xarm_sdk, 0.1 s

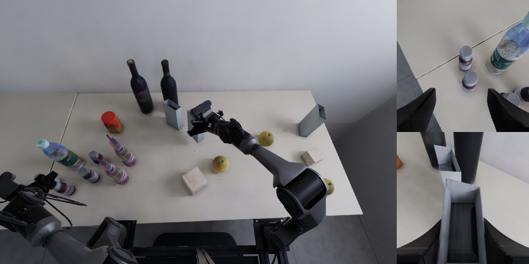R 421 -7 199, 60 46 -65, 60 -80 0, 39. L 124 515 237, 34 55 -76, 85 -52 0, 64. Camera -3 9 861, 48 -3 -88, -1 -100 2
right.set_servo_cartesian([421.4, -6.7, 198.7, 179.7, -49.2, 37.3])
right.set_gripper_position(328)
left.set_servo_cartesian([124.3, 514.7, 236.7, 180.0, -40.4, 58.6])
left.set_gripper_position(549)

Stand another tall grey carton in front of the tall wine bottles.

right.set_servo_cartesian([409.0, 70.8, 197.0, 180.2, -49.9, 43.0])
right.set_gripper_position(288)
left.set_servo_cartesian([124.4, 514.7, 236.7, 180.0, -40.4, 58.5])
left.set_gripper_position(555)
